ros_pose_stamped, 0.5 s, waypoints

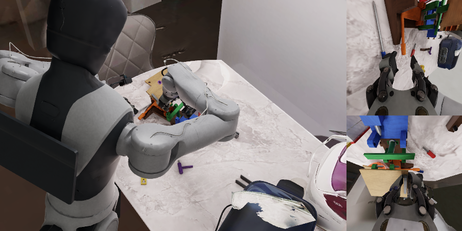R 474 2 127, 19 33 -93, -98 15 -14, 11. L 431 135 63, 26 -73 -64, -21 -69 70, 33. Camera -613 -669 1398, 60 35 -72, 50 -87 0
right_pose: {position: {x: 0.4744, y: 0.0022, z: 0.1274}, orientation: {x: -0.650, y: 0.735, z: 0.063, w: 0.182}}
right_gripper: {position: 0.0112}
left_pose: {position: {x: 0.4305, y: 0.1349, z: 0.0627}, orientation: {x: 0.903, y: -0.045, z: 0.166, w: 0.393}}
left_gripper: {position: 0.0326}

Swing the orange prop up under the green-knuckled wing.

right_pose: {position: {x: 0.4748, y: 0.0018, z: 0.1275}, orientation: {x: -0.650, y: 0.735, z: 0.062, w: 0.182}}
right_gripper: {position: 0.0000}
left_pose: {position: {x: 0.4370, y: 0.1069, z: 0.0343}, orientation: {x: 0.905, y: -0.043, z: 0.160, w: 0.392}}
left_gripper: {position: 0.0331}
